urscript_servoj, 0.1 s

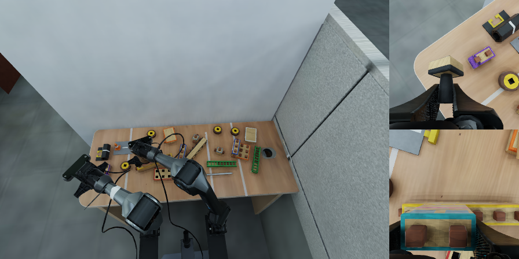R joints 52 115 -90 -9 60 39, 284 179 77, 22 6 -97, 32 -95 1, 63. L joints 53 70 -54 1 55 -1, 154 386 164, 22 33 -92, 83 -55 0, 17. Camera -173 -37 1026, 56 -3 -83, -4 -100 0
servoj([0.9120, 2.0146, -1.5670, -0.1617, 1.0546, 0.6877]) # right
rq_move(93) # right
servoj([0.9271, 1.2189, -0.9350, 0.0155, 0.9685, -0.0205]) # left
rq_move(211) # left

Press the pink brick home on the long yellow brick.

servoj([0.9126, 2.0057, -1.5626, -0.1639, 1.0467, 0.6940]) # right
rq_move(198) # right
rq_move(255) # left
